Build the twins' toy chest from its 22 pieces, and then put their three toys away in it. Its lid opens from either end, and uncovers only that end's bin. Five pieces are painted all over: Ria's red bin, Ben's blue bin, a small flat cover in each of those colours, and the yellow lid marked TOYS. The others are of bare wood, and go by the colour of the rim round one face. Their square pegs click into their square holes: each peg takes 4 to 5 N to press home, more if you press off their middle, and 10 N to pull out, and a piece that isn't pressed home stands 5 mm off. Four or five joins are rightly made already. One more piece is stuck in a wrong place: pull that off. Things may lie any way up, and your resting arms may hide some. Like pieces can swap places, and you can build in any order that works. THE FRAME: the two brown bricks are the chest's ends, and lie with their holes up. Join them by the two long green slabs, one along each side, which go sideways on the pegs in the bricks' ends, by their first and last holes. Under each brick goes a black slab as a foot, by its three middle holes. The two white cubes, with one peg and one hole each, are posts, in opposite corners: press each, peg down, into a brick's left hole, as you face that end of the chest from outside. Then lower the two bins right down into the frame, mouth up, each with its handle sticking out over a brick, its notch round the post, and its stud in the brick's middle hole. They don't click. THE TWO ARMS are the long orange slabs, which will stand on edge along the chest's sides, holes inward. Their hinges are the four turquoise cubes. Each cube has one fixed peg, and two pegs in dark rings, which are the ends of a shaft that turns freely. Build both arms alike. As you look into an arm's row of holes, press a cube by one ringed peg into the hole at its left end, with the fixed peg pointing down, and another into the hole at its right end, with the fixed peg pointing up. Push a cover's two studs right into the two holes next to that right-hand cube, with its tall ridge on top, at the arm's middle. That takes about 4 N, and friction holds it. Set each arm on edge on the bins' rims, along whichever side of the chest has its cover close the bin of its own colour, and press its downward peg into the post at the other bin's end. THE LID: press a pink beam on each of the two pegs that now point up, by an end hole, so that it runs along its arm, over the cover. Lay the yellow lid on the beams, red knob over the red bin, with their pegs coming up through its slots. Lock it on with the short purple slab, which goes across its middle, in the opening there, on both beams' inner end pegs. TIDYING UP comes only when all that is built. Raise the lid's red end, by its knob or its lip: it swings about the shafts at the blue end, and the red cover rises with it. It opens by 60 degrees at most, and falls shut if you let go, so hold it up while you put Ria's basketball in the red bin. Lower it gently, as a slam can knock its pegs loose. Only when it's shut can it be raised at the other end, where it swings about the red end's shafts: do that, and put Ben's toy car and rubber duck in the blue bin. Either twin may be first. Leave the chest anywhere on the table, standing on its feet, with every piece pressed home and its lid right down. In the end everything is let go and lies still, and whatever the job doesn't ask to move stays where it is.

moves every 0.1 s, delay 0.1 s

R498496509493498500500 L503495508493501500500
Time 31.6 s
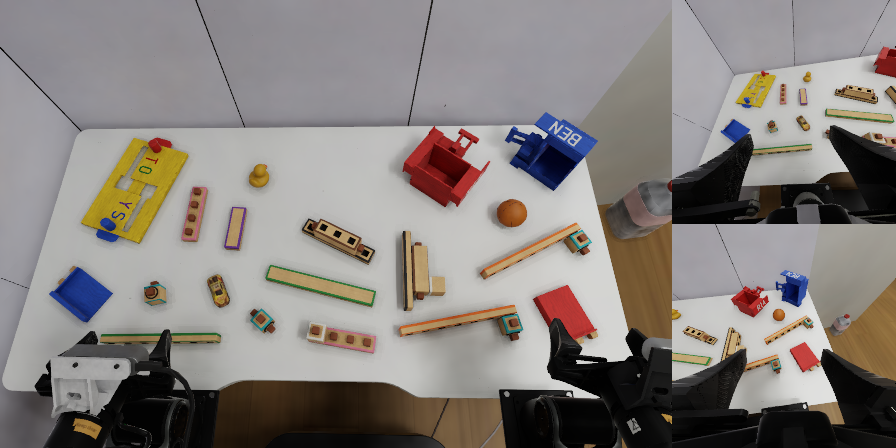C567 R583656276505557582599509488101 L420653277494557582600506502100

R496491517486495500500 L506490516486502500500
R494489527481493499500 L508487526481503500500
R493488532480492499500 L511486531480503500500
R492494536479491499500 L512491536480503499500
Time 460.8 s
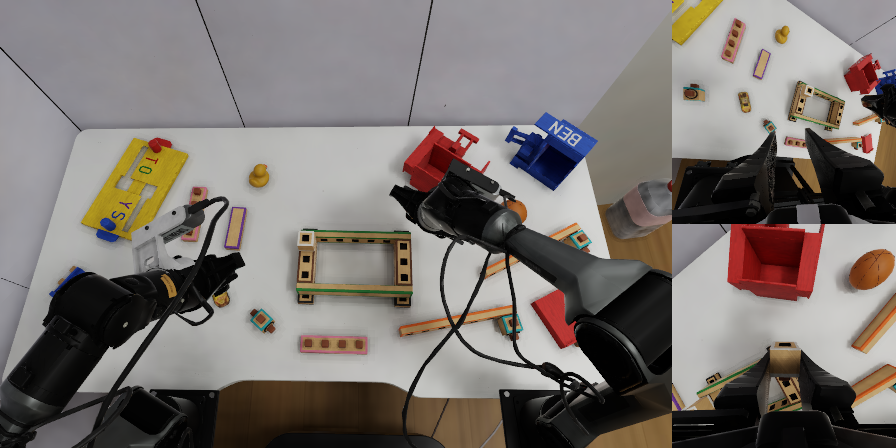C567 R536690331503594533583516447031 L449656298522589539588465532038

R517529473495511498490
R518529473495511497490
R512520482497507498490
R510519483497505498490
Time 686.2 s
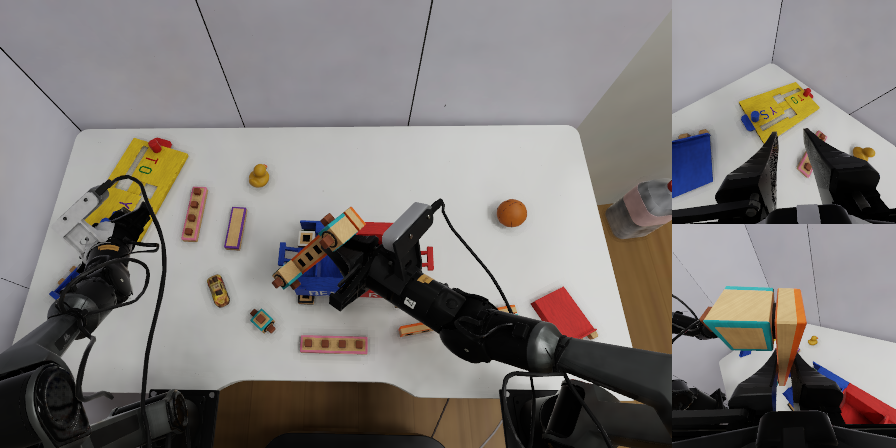C567 R490649309420518558560536572016 L390678333466558574574469559034

L477515484496494504500
L478514482496494503500
L476516479496494504500
L472519474494493505500
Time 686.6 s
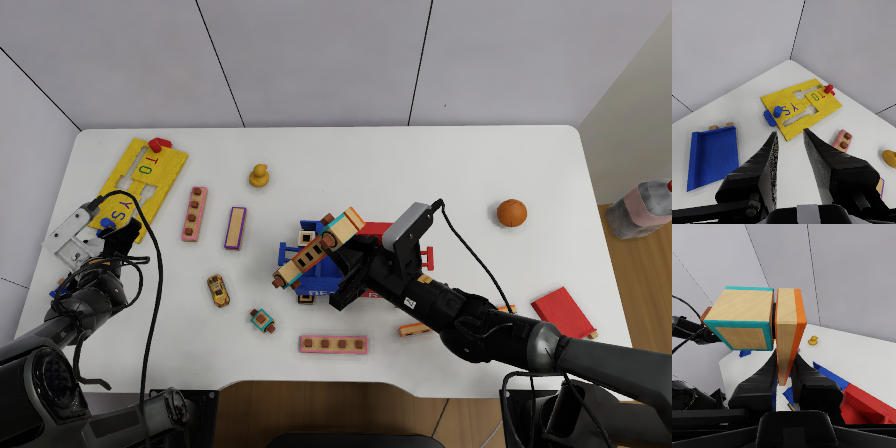C567 R490649309420518558560536572016 L382684326458560568571475566034

L481514482495495504500
L482513480495495504500
L480515475495494505500
L476518468493492505500
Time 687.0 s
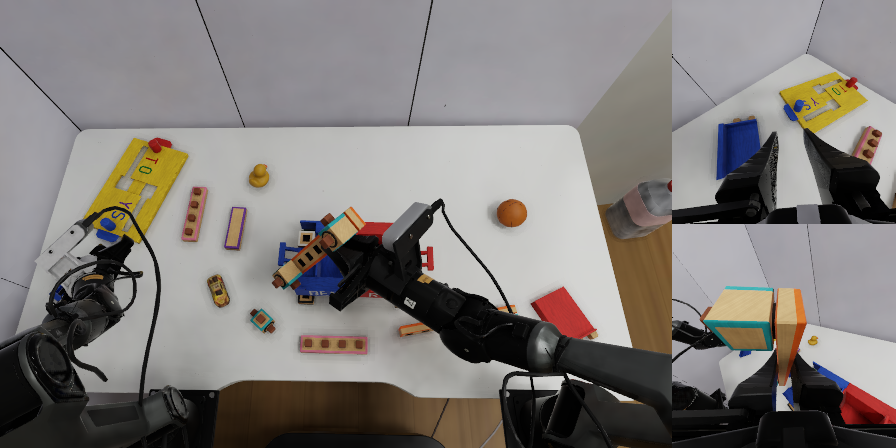C567 R490649309420518558560536572016 L376689318452562561568483571034

L482513478495495504500
L484512476495495503500
L484513473495494503500
L484514470494494503500
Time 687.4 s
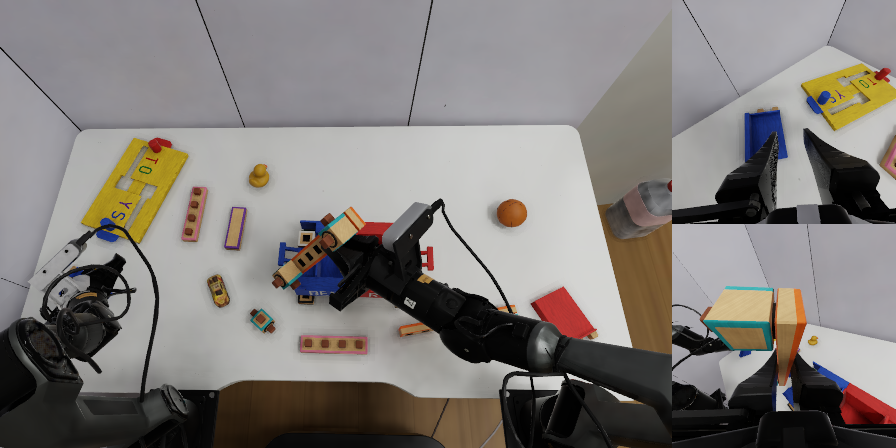C567 R490649309420518558560536572016 L370694309445564554564490577034

L487512475495495503500
L489509479495496503500
L491507482496497502500
L493506484497497502500
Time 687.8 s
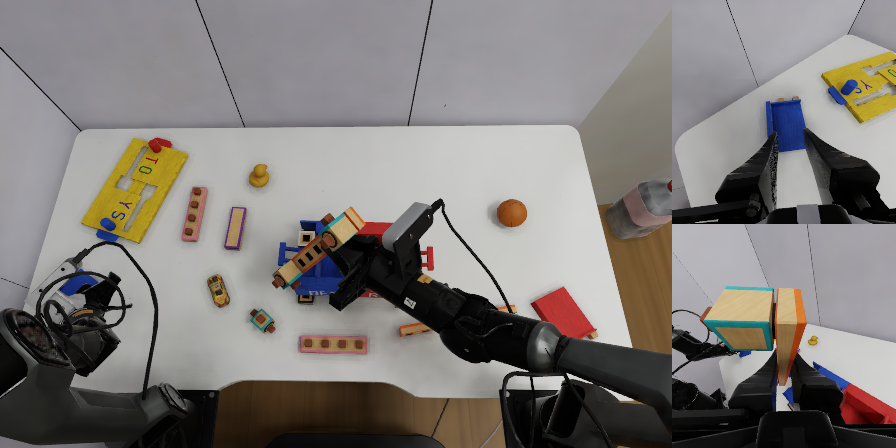C567 R490649309420518558560536572016 L367698300441566547560496580034

L494505487497497501500
L495505489498498501500
L495504490498498501500
L496504491498498501500
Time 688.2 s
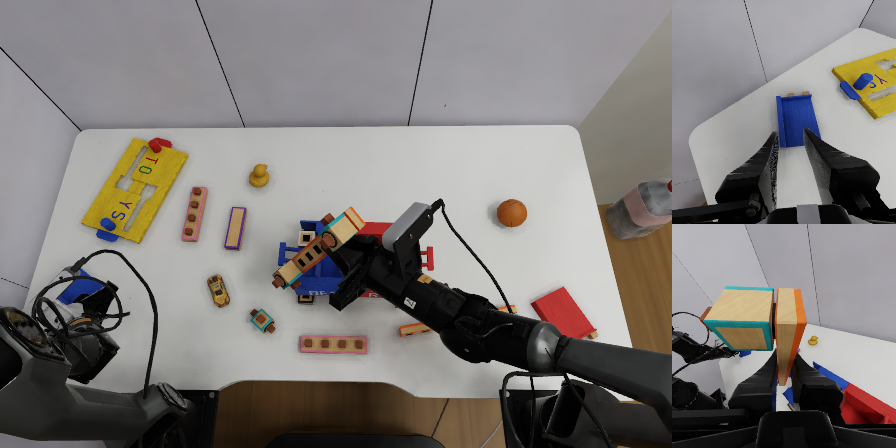C567 R490649309420518558560536572016 L365699296439566544558499582034

L496504492498498501500
L495504491498498501500
L496503493
L497501496
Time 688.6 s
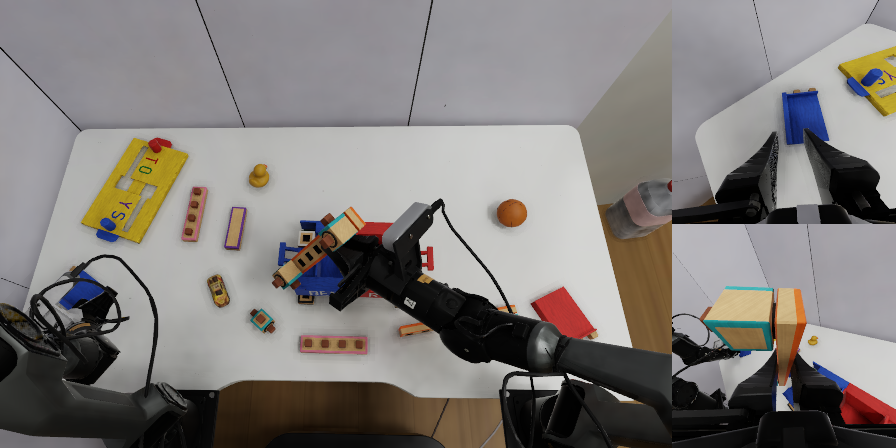C567 R490649309420518558560536572016 L365700294438566542556501583034

L498501498
L498501499
hold
hold
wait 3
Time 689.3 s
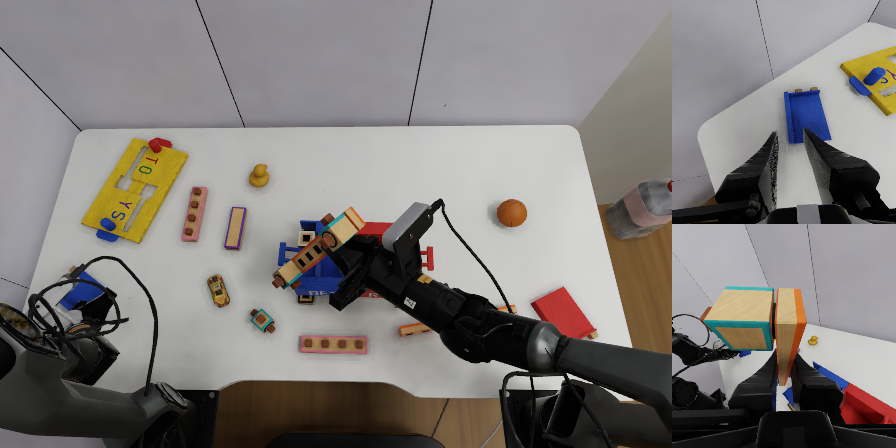C567 R490649309420518558560536572016 L365701293438566542556501583034

hold
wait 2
L498507503
L497514506
L496512507
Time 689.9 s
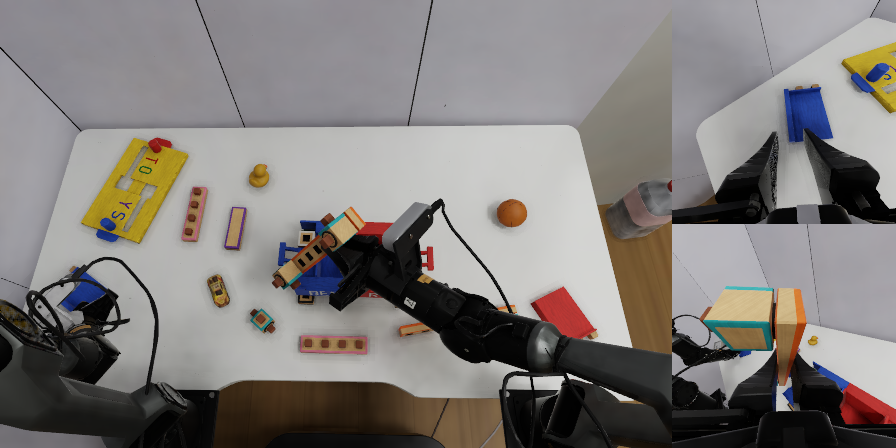C567 R490649309420518558560536572016 L365703293438568540557502582034

L494509507
L494508507
L495507507
L495506507
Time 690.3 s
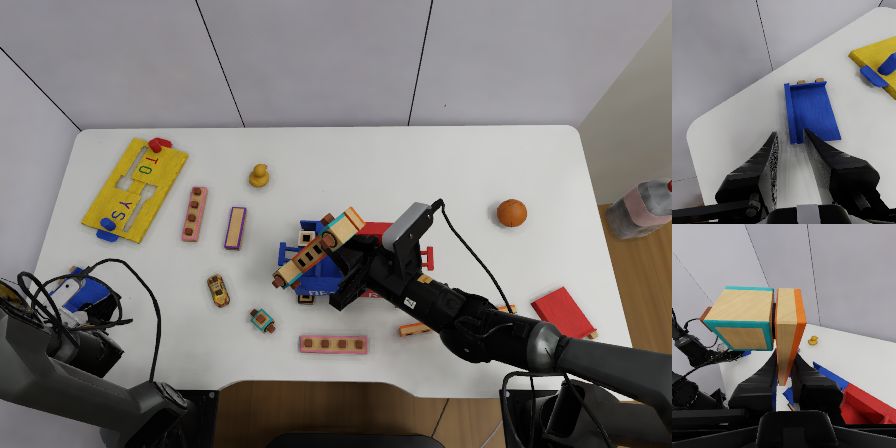C567 R490649309420518558560536572016 L363707294438568540556503583034

L496506506
L496506506
L497505506
L497503506
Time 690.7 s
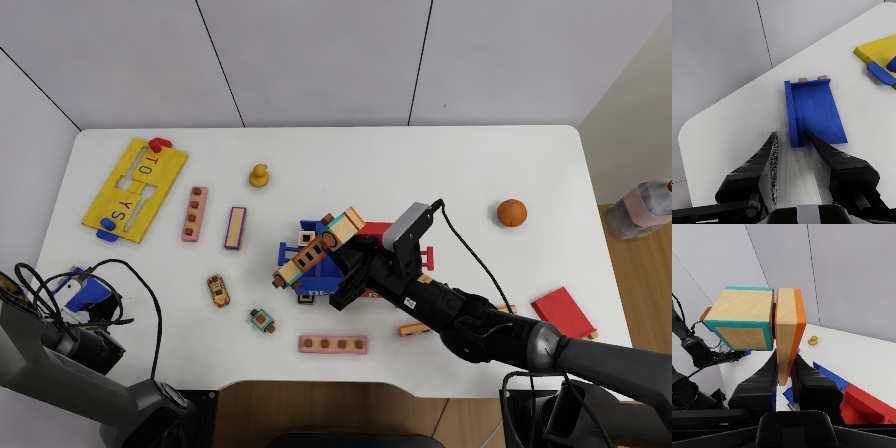C567 R490649309420518558560536572016 L362710294438568539556503583034

L498501506
L499500505
L499499505
L500499504501501500467
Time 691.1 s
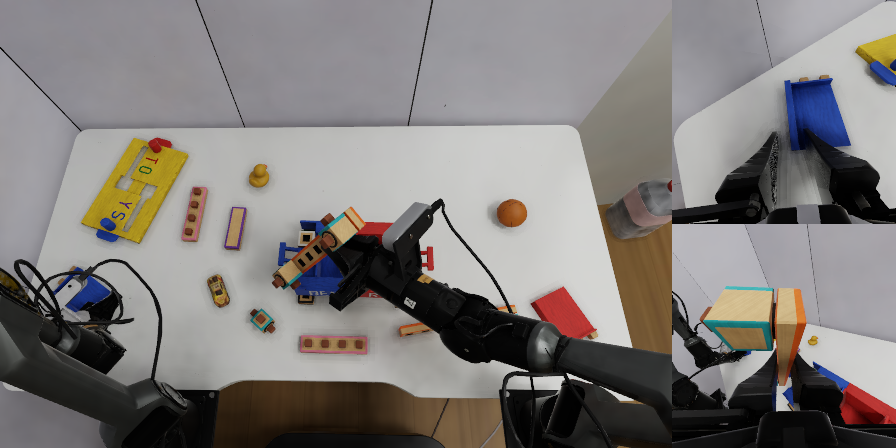C567 R490649309420518558560536572016 L361711295437567540556503583034

L500499504501501500467
L500499504501501500482
L501499504501501500493
L500499504501501500493
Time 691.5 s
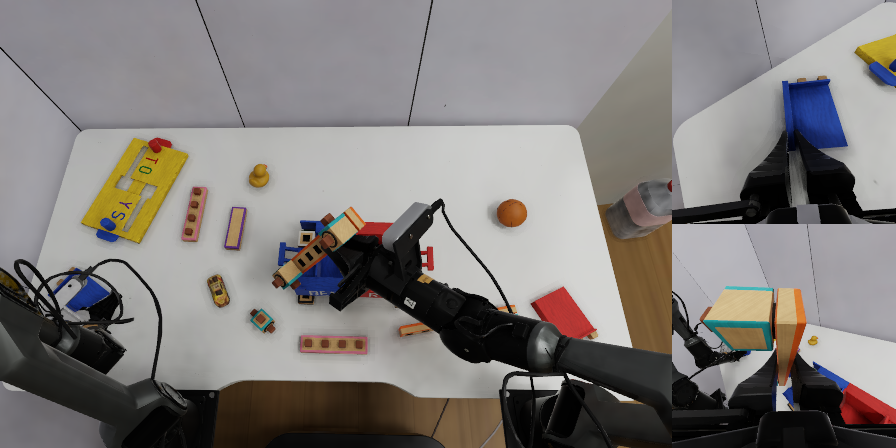C567 R490649309420518558560536572016 L361711295437567540556503583009

L500500504501500500493
L500499504
L500499503
L500499503
L500499503
L500499503
L500499503
L500500503
L500499503
L500499502
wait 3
L500485504501501501493
L499470506502502502493
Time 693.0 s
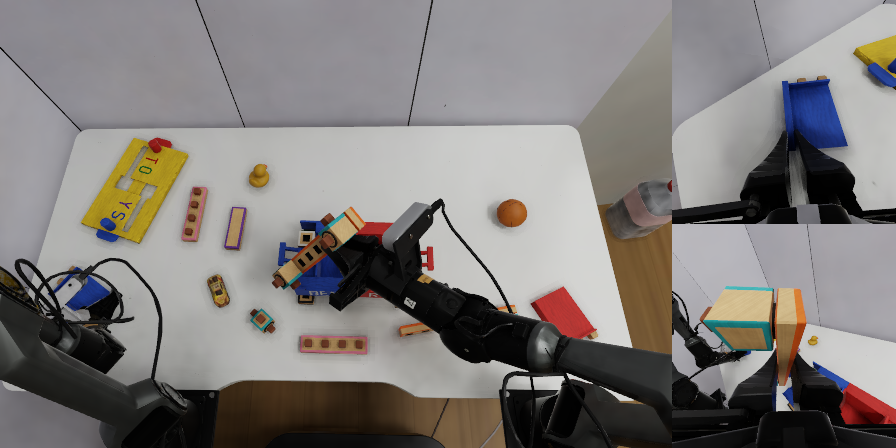C567 R490649309420518558560536572016 L361710296437567540556502583008

L499469505502502502493
L500468510503504504493
L501467516505506506493
L501462521507507509493
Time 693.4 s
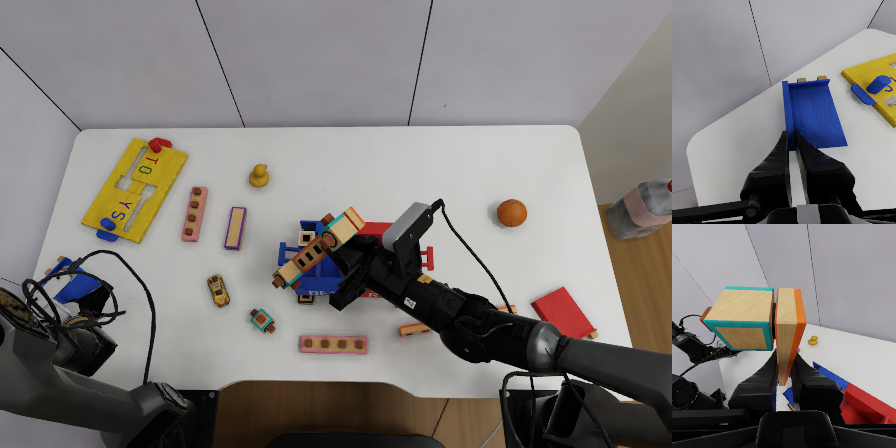C567 R490649309420518558560536572016 L361700298436563544557501582008

L501472516505506507493
L502470516505506508493
L504466517506507508493
L505459521508508510493
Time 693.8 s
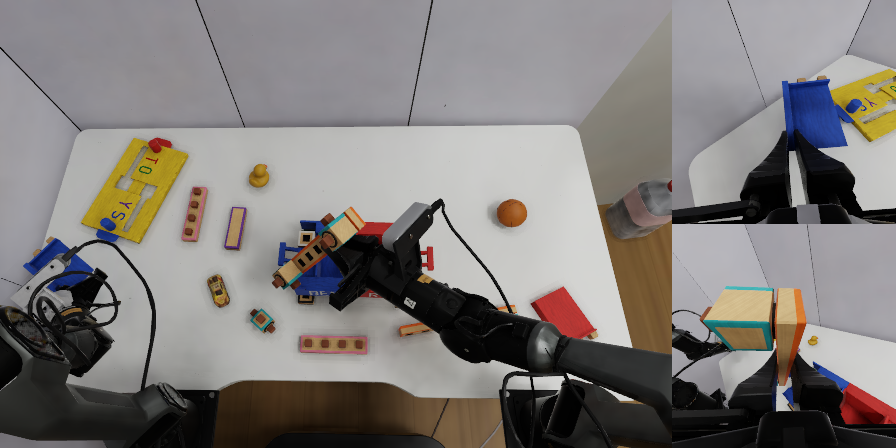C567 R490649309420518558560536572016 L361690304434554552561500579008

L504470515506506508493
L506469514506507508493
L508465515506507509493
L510457518508509511493
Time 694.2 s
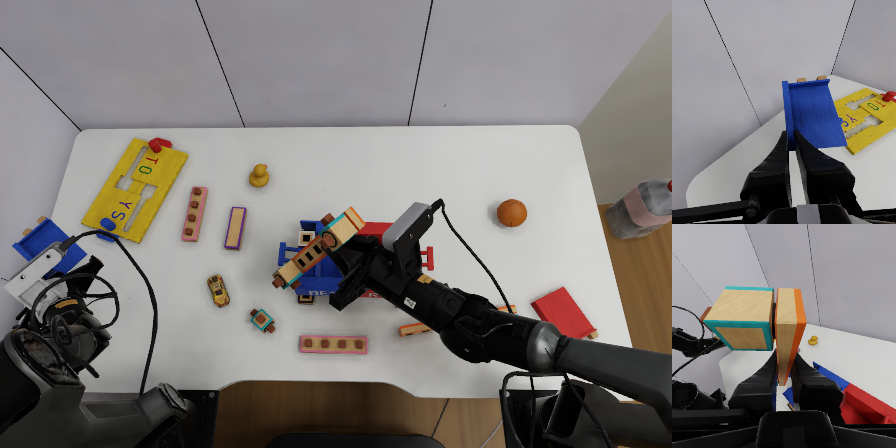C567 R490649309420518558560536572016 L362680309433544560566499575008

L507469513505507508493
L509468511506506508493
L512465511507507509493
L514458513508508510493
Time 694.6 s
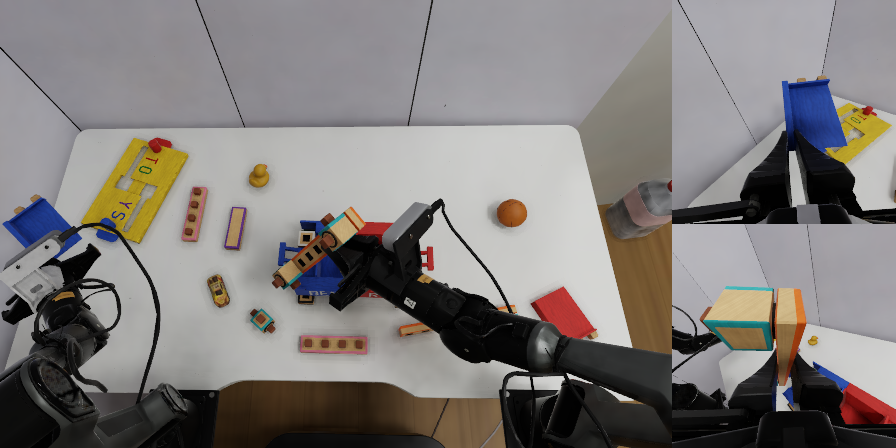C567 R490649309420518558560536572016 L364669313434533567571500570008

L510468509506506508493
L512467509506506508493
L515465508506507509493
L518458508508508511493
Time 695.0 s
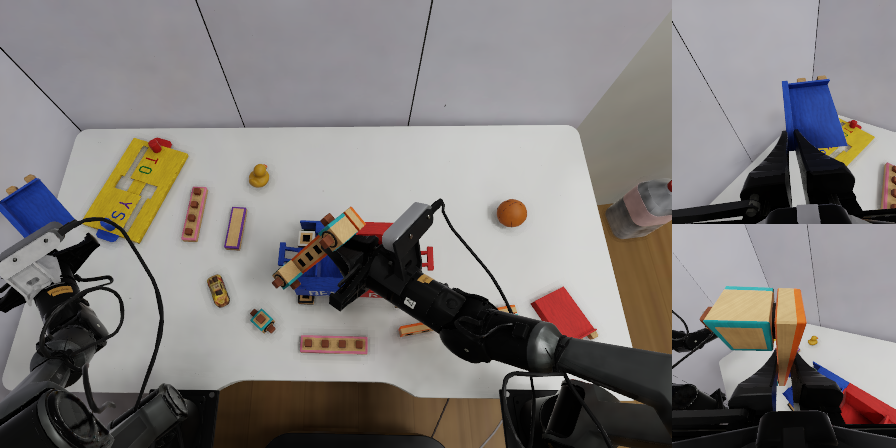C567 R490649309420518558560536572016 L368659317436522574576500565008

L513468506506506509493
L515468504506506508493
L517463503507506509493
L521457503508507511493
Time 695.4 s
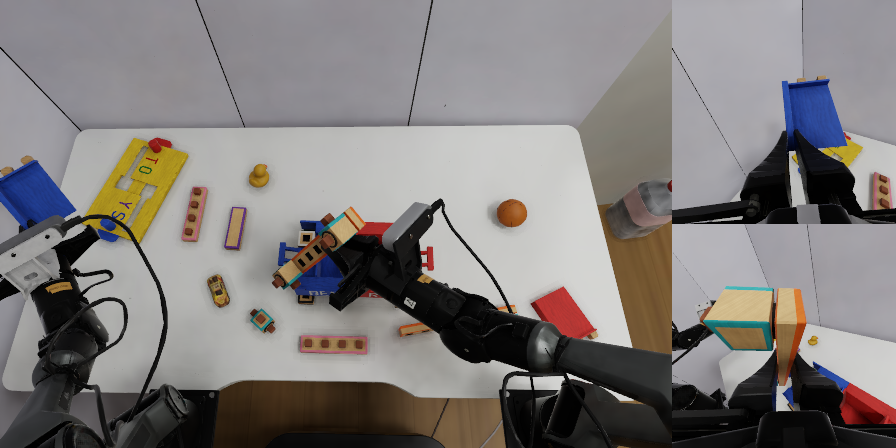C567 R490649309420518558560536571016 L372648319440511579580501560008

L515468503506505509493
L517469501505505508493
L519466499506506509493
L523459497508507510493
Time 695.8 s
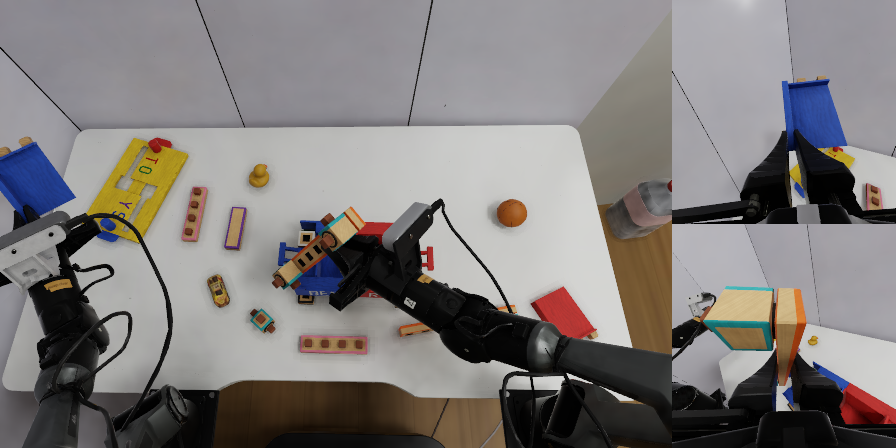C567 R490649309420518558560536571016 L378637320444500583583505556008

L517470498506505508493
L519470496506506508493
L521468494507506509493
L526462492508507510493
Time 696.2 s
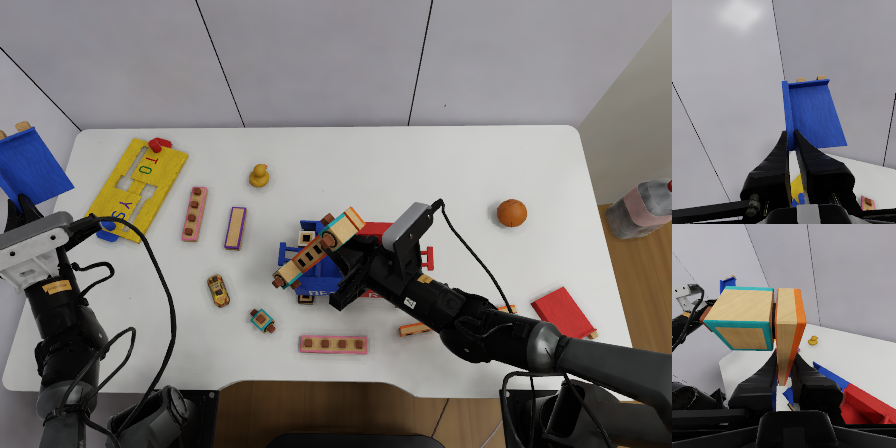C567 R490649309420518558560536571016 L384627319450489586586507551008

L520471495506505507493
R508494502503501498490 L520472492506505507493
R516487504506501495490 L521470489507505508493
R523482505508501493490 L525465486509506509493
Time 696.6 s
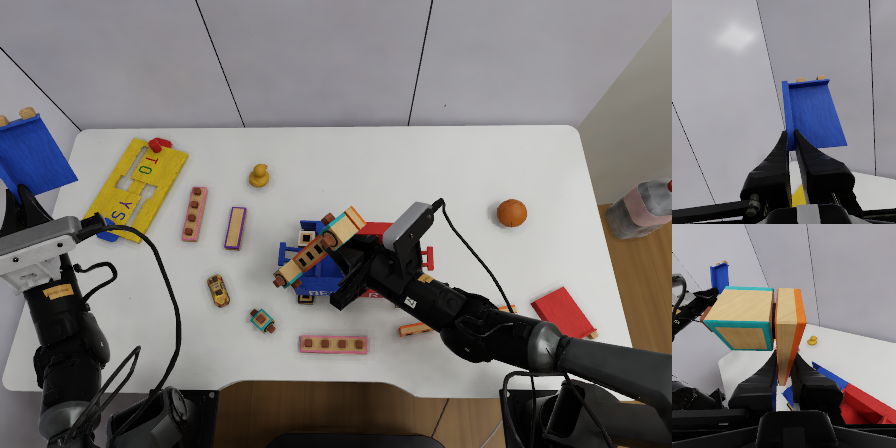C567 R491648309421518558561535572016 L391617317457479588588511546008

R518486503506500494490 L519473490506504508493
R521486502508500492490 L520474488506504508493
R526485503509501489490 L522473485506505509493
R533482504511501487490 L526468481508506509493
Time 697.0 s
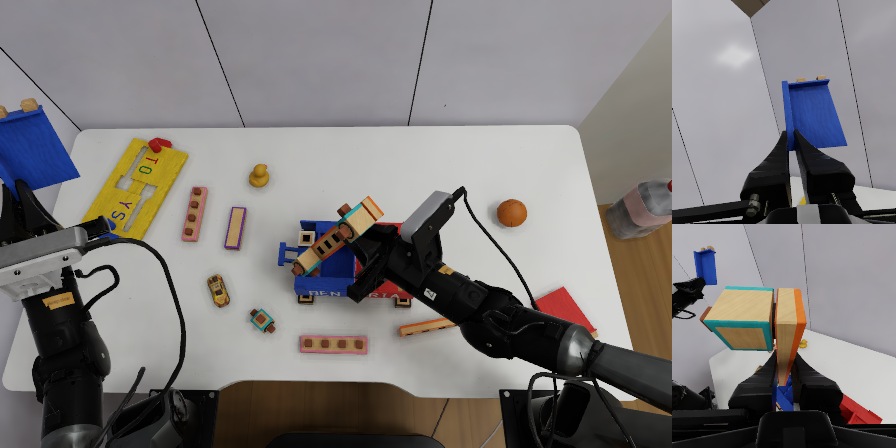C567 R498644312423519561564526572016 L398608314464469588590514542008

R524487502508501490490 L520476486506504507493
R524489501508501490490 L520477484506504507493
R527490501509501489490 L520475480507504508493
R533489502509503487490 L523472476508505508493
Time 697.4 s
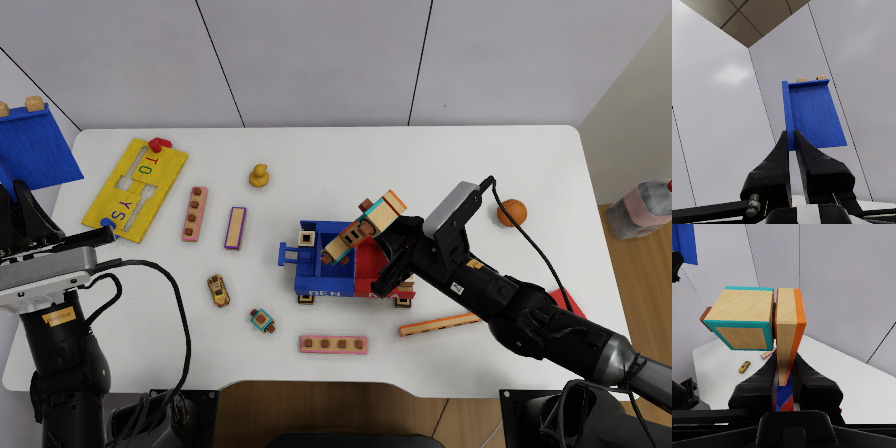C567 R508640313426522564567512573016 L406599308473458587591519538008

R524492500507502490490 L519479482506504506493
R524495498506502489490 L519480480506504506493
R528496499506502488490 L520479477507504507493
R533496499506503486490 L522476471509504508493
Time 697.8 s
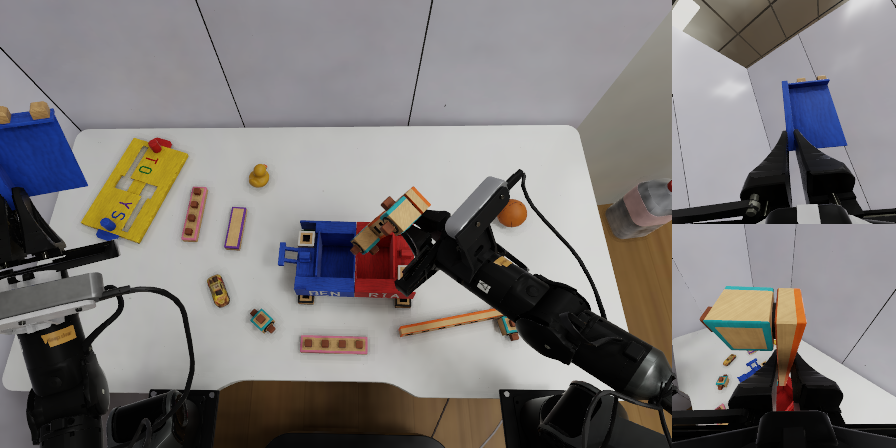C567 R517637314431525568570499572016 L413592302481450584591523534008

R524497499505502489490 L516482478506502506493
R524499497504502488490 L516483476506502507493
R527500496504502487490 L518483473506503508493
R533500496505503485490 L521480467508504508493
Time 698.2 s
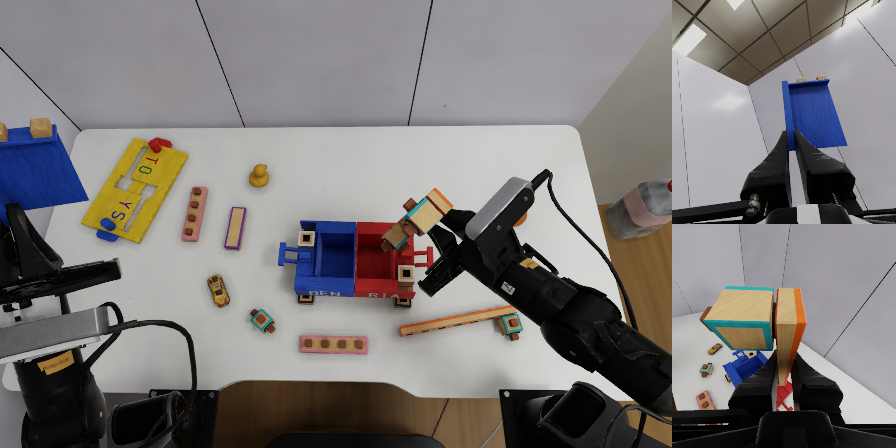C567 R526637314437531571572487569016 L419585294489442580591526532008

R524500497504502489490 L515485476506503506493
R523503495502502489490 L514487474505503506493
R525506494500502488490 L515488470505504508493
R530509492499502485490 L517486464506505509493
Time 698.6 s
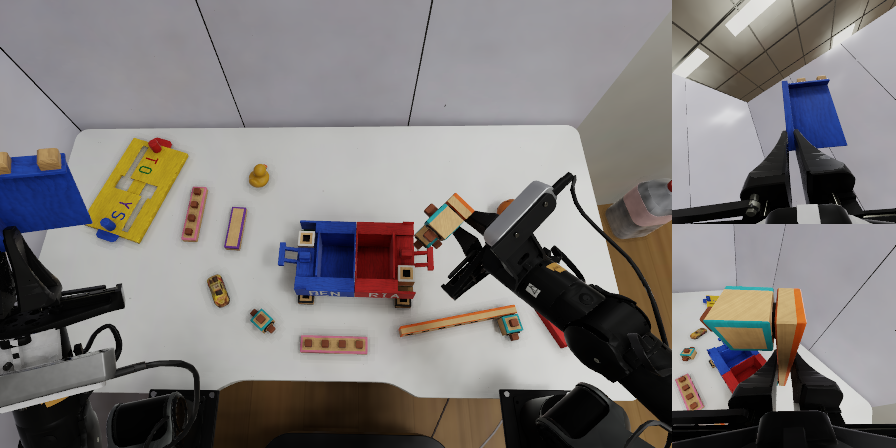C567 R535638314444536575571474566016 L425580285498435576590531529008

R522507493499501489490 L512490474504502508493
R522511490497501488490 L509493475501503510493
R526515488495501485490 L509495473498505514493
R524514489495501487490 L506496476497504513493
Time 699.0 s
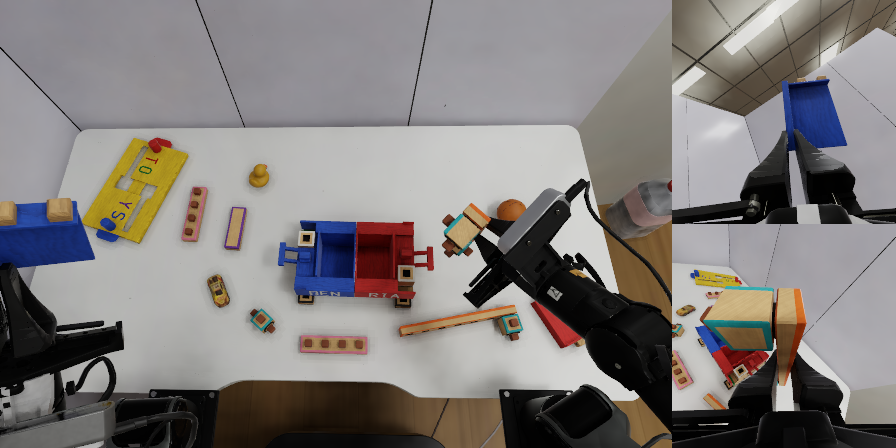C567 R544641312452545575568466565016 L430576275509432572589538525008

R522521485491499486490 L499503487493502515493
R519526482487497487490 L493509499489501517493
R512519485489497491490 L493509503490500513493
R503520485486495495490 L492515510488499514493
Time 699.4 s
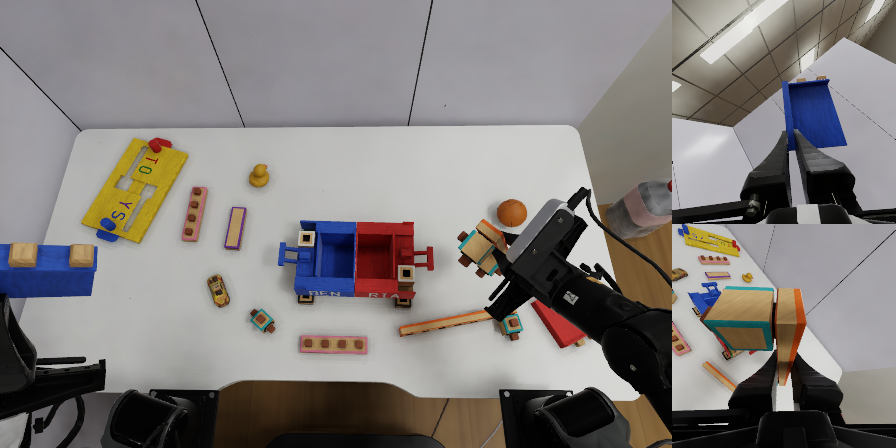C567 R553649307460560569562462569016 L431575270524439576583554516008

R496521485483495499490 L492520515486501514493
R489522487480495503490 L495526522483502515493
R482524489477495506490 L497529528482501517493
R477520494477497509490 L506532531481501517493
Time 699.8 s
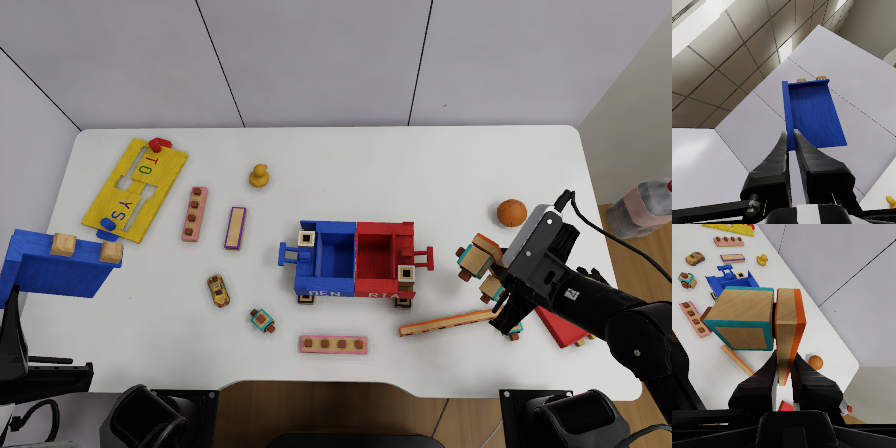C567 R552655303458572556559475577016 L430582275535456583574567504008

R474516497478499511490 L514533532482501518493
R480510498485500509490 L511524523488500514493
R479509499485502509490 L514523520489500513493
R477510500483503509490 L518524520488501514493
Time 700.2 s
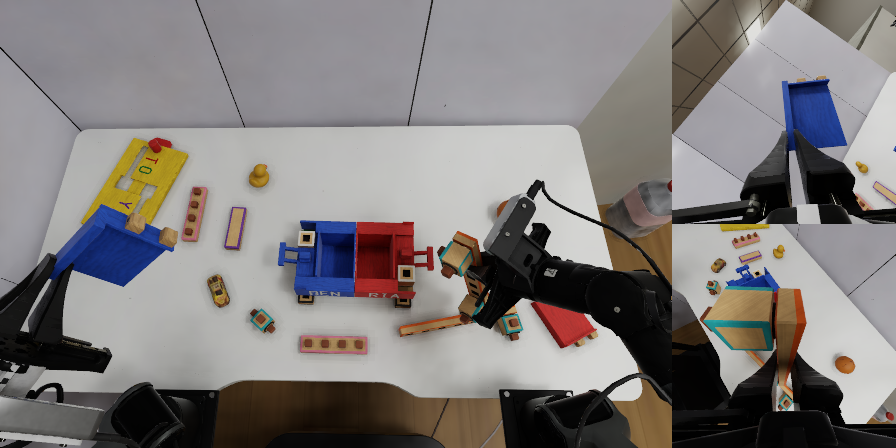C567 R546661302452578539559496580016 L433591284543479588563577488008

R479507500485503508490 L516521518490501512493
R477508500484504508490 L519525517489501513493
R474510500482505508490 L521528516488502513493
R477508500485504507490 L518524514490502512493
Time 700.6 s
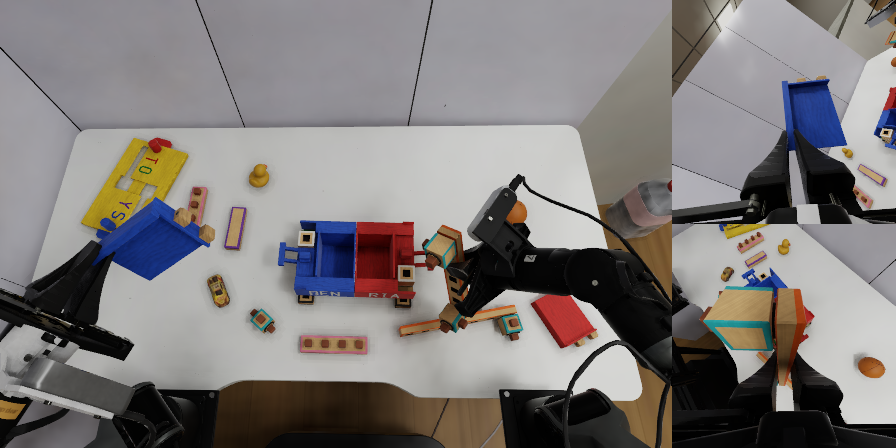C567 R539664302448580529563514577016 L439599290546496589552582477008

R475509500484506507490 L520527512489502513493
R472509500483507507490 L522531511488503514493
R476508500485507506490 L519527509490502512493
R474508501485508505490 L518529508489502512493
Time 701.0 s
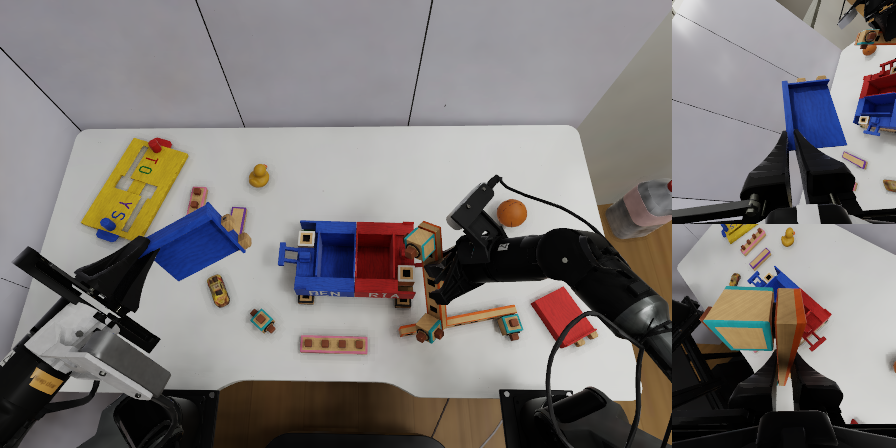C567 R531667302444581518567531568016 L446608294548513586539585465008

R471509501484509504490 L520533507488503514493
R474508501487509503490 L517530505489502512493
R472509500486510503490 L516533503489502513493
R468510499485511502490 L517536502488503514493
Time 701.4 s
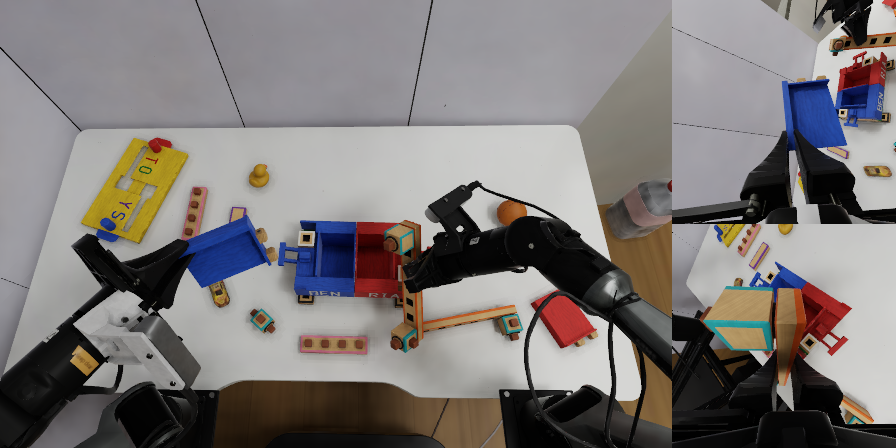C567 R523670302444582510572543555016 L453618296549530582527584453008

R472509499487510502490 L515532501490502513493
R470510497487511501490 L515536499489501514493
R467511495486512501490 L513539499489500515493
R470509495488510501490 L508534501491499513493
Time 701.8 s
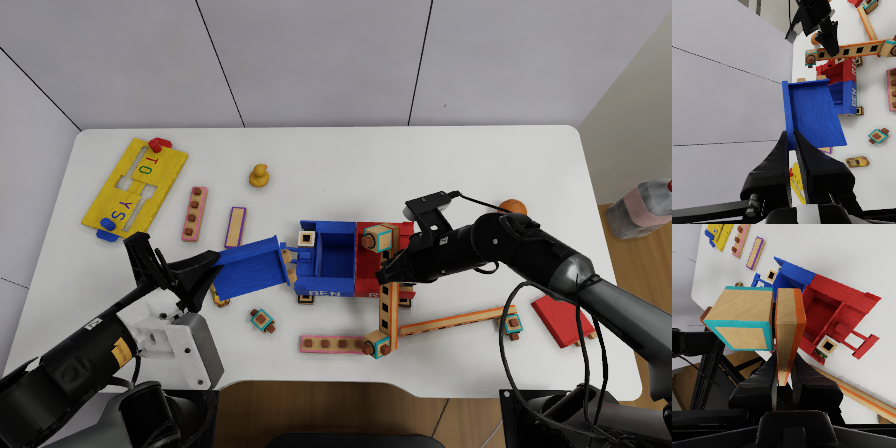C567 R514673301444583504577550540016 L459628295549547574513580441008

R470510494488511500490 L507537498490500513493
R468510492489511499490 L509540493488502514493
R472508492491510499490 L507536494489502513493
R476507492492509499490 L506538491488502515493
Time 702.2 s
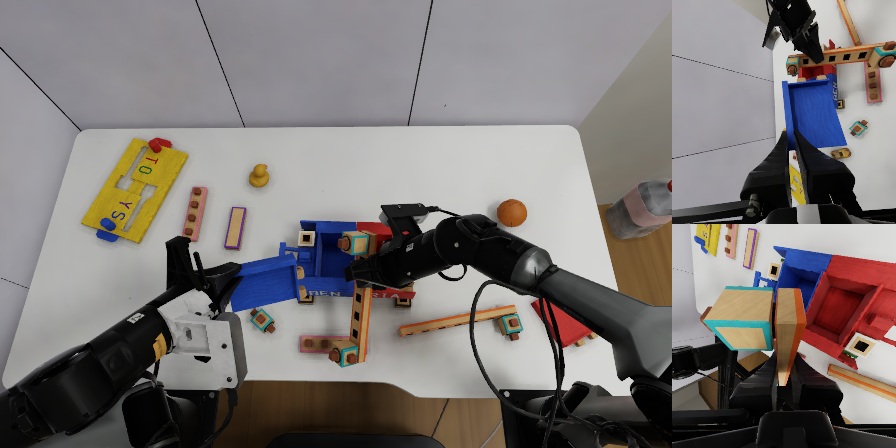C567 R503677298445583500581554522016 L463639294543561567503573432008

R478506493494507499490 L506540489488503515493
R482505494495506499490 L503537490489502514493
R489503496497504499490 L501533489490502512493
R495501498 L500529489491502511493
